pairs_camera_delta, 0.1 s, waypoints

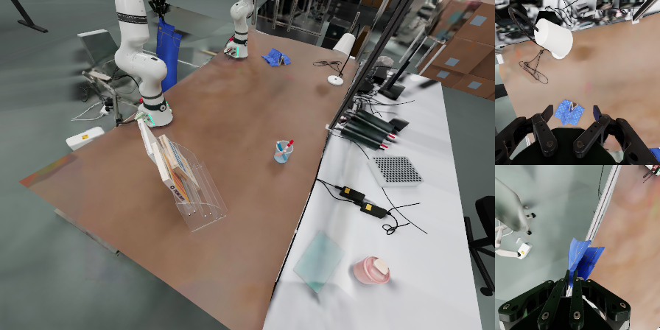R -565 -964 1261, -9 74 67, 99 15 -3, 12. L 494 -1054 1287, -5 55 83, -63 63 -46, 85. Camera 869, 9 -58 -81

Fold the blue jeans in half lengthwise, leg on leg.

R: position x=+1 y=+12 z=+11 rotation rx=+0.2 ry=-0.2 rz=+1.5 grip=-12
